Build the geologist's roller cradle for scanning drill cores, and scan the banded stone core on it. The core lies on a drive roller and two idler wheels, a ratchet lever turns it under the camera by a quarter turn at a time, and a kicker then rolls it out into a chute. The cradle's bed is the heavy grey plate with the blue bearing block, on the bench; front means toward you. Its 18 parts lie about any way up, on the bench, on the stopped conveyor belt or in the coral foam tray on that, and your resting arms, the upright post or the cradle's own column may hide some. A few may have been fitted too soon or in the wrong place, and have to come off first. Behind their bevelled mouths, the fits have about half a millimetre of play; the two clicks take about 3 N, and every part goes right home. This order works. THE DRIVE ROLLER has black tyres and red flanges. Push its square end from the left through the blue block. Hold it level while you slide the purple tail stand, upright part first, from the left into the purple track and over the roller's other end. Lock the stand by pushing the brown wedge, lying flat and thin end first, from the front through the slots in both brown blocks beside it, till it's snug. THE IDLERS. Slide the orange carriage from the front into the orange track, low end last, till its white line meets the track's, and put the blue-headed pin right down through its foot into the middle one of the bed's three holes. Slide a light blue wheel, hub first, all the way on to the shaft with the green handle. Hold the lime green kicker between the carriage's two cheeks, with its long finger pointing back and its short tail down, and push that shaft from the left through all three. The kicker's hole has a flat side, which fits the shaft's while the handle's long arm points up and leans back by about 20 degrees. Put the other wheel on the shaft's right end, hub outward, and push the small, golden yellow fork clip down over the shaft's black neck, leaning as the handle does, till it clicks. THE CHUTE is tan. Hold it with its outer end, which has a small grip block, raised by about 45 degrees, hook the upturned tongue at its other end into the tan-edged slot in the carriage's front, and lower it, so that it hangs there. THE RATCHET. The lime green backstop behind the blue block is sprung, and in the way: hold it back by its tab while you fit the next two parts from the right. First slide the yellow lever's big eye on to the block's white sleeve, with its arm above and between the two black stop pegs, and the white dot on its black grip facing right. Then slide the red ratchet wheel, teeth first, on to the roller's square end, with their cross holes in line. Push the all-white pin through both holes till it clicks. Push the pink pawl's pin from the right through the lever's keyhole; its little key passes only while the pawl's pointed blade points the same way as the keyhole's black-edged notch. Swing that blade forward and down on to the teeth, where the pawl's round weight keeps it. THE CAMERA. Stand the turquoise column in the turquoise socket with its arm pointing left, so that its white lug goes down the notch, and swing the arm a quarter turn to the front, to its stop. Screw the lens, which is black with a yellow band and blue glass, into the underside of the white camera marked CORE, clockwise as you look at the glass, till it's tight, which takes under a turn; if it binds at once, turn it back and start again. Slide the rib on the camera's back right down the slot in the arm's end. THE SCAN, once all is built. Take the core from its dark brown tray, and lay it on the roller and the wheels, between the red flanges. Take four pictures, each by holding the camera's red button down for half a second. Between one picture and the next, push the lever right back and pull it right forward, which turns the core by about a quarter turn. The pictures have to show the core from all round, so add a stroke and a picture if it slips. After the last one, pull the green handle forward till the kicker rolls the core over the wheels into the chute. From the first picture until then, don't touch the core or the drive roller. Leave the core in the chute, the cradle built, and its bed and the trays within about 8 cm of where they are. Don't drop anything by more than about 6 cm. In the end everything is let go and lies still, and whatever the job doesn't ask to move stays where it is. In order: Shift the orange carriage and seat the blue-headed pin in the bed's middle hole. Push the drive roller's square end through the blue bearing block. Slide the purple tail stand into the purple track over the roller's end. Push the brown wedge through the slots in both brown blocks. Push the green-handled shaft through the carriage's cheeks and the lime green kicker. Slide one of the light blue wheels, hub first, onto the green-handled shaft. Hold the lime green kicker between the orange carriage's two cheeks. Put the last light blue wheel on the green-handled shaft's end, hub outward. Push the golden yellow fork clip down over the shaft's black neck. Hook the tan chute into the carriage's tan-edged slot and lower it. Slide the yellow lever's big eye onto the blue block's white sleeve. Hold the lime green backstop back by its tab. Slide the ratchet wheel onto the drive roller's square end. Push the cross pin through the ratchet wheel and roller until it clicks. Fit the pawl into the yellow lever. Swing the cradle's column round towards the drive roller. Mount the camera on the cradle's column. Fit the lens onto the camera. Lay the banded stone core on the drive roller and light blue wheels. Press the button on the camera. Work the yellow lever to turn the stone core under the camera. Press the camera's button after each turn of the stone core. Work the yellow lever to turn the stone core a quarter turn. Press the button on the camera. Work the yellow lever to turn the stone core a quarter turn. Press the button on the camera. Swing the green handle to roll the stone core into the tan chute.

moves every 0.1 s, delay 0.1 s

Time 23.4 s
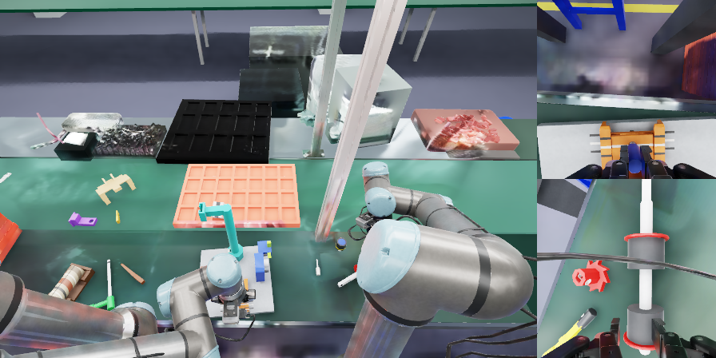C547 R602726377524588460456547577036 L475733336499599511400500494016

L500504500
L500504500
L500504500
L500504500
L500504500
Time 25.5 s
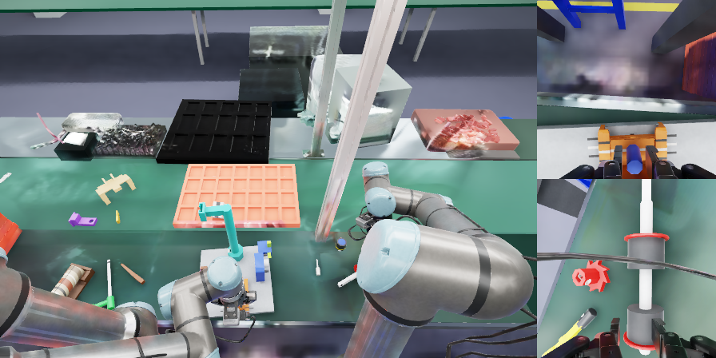C547 R602726377524588460456547577036 L475735335499599512400500494027

hold
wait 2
R497502498507500504500
R495504495514500508500
R493505493521500511500
R492506491525500513500
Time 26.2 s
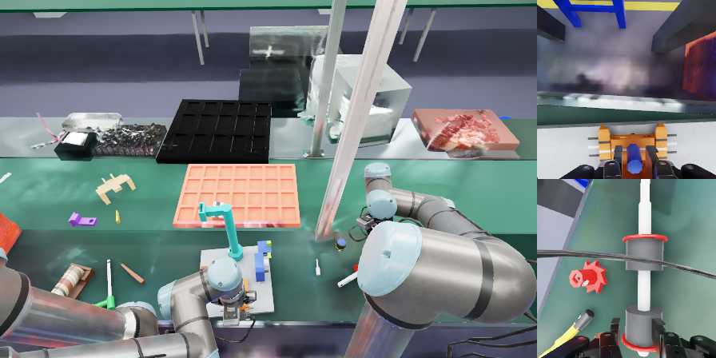C547 R601727376520592466454540579036 L475735336499599512400500494027

R491506491527500514500
R491506490528500515500
R491505490529500515500
R491505490529500515500
R491506491529500515500
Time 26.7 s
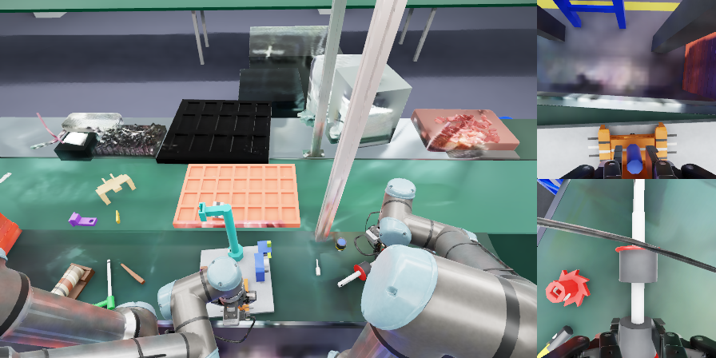C547 R599729373504600493450508586036 L475735336499599512400500494027

R491506491528500514500
R492505493522500511500
R494506496517500508500
R495507498511500505500
R497508499508500503500
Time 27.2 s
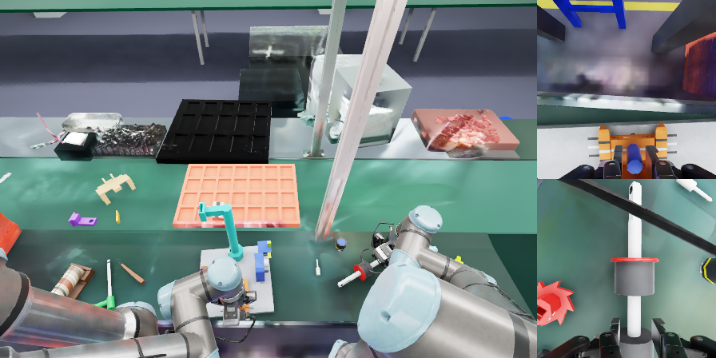C547 R596731371491598516451481585036 L475735336499599512400500494027

R498508500505500502500
R498508500503500501500
R499508501
R499508501
R499508501
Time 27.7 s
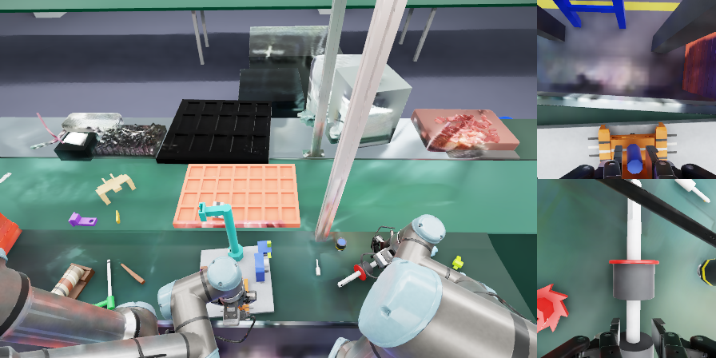C547 R596733371489597520451477584036 L475735336499599512400500494027

R499507501
R499507501
R498506500
R498506500
R498506500
